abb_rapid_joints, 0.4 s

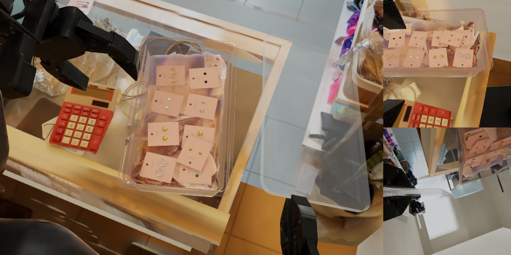R joints 82 -17 -19 -128 51 -13 -40, 179 -355 118, 100 -6 -7, 5 -29 96, 12. L joints -68 33 -69 -102 -15 -31 -74, 374 -52 157, -4 -46 -89, 7 88 -46, 103. Camera 18 -186 731, 43 0 -90, 3 -100 1
T_ROB_R: MoveAbsJ [81.6,-16.9,-18.7,-127.7,50.8,-13.1,-39.9], vmax, fine, tool0;
T_ROB_R: g_MoveTo 11.9;
T_ROB_L: MoveAbsJ [-68.2,32.8,-69.3,-101.5,-15.1,-31.4,-74.3], vmax, fine, tool0;
T_ROB_L: g_MoveTo 103.0;

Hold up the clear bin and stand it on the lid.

T_ROB_R: MoveAbsJ [82.4,-17.8,-15.9,-130.0,61.1,-1.4,-40.7], vmax, fine, tool0;
T_ROB_R: g_MoveTo 0.0;
